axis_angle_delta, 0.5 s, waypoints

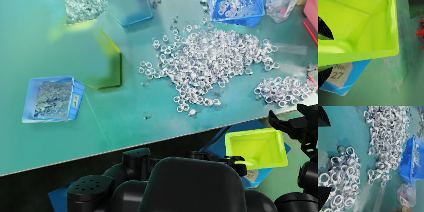R 362 -346 115, 77 19 -61, 26 -97 2, 94. L 143 -262 -179, 10 -74 -67, -99 -7 -8, 48. Camera 129 3 909, 28 15 -95, 5 -99 -14

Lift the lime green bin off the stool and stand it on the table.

left position: 0.1 0.1 -0.1; rotation: 0.77 -0.64 0.01 0.1; gripper: 0.0
